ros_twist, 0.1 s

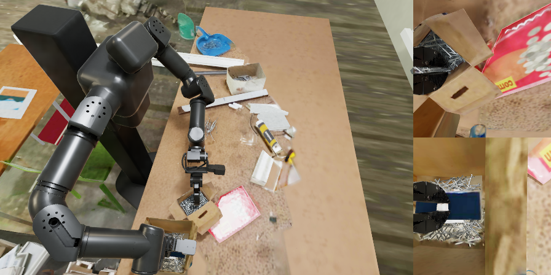R 270 -484 74, 1 0 -100, 13 -99 0, 13. L 334 -262 73, 14 -57 -81, 20 -78 59, 6. Camera 448 -538 1126, -13 52 -85, 97 24 0

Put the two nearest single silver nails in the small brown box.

right_twist: {linear: {x: 0.000, y: 0.000, z: 0.000}, angular: {x: 0.00, y: 0.00, z: 0.00}}
right_gripper: {position: 0.028}
left_twist: {linear: {x: -0.003, y: -0.006, z: 0.002}, angular: {x: 0.00, y: 0.00, z: 0.00}}
left_gripper: {position: 0.020}
